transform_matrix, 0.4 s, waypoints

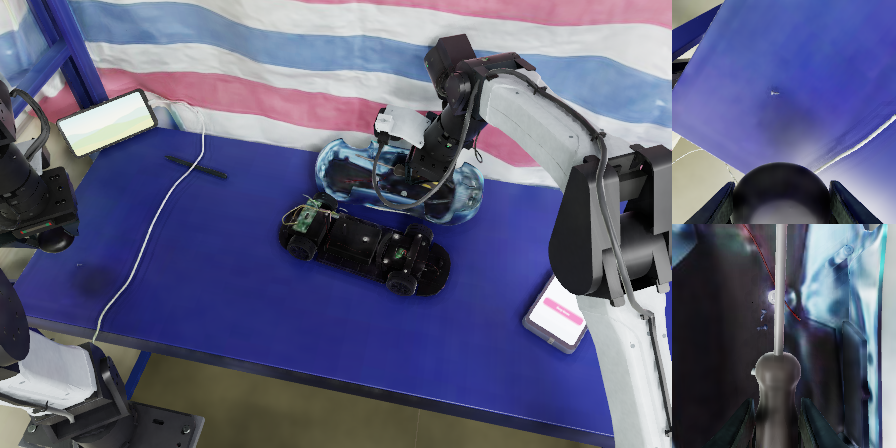R 464 -6 61, 14 33 -93, 99 -11 10, 23. L 199 451 121, 12 9 -99, 60 -80 0, 45. Camera -121 9 698, 58 11 -81, 20 -98 1
right matrix: 0.071 0.988 0.137 0.464 0.937 -0.113 0.330 -0.006 0.341 0.105 -0.934 0.061; gripper: 0.023
left matrix: 0.794 0.595 0.121 0.199 0.588 -0.804 0.093 0.451 0.152 -0.003 -0.988 0.121; gripper: 0.045

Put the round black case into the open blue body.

right matrix: 0.083 0.994 0.076 0.458 0.937 -0.104 0.334 -0.008 0.340 0.044 -0.939 0.038; gripper: 0.034
left matrix: 0.795 0.595 0.120 0.199 0.588 -0.804 0.093 0.451 0.152 -0.003 -0.988 0.121; gripper: 0.000
